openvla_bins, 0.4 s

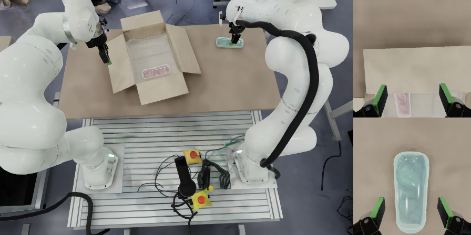R 315 -459 1148, -13 34 93, 9 -93 35, 86. L -333 -297 958, 2 35 94, -28 -90 34, 86. Camera 964, -2 -35 -94

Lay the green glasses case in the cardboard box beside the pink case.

129 132 138 127 127 126 255 128 128 128 128 128 128 253
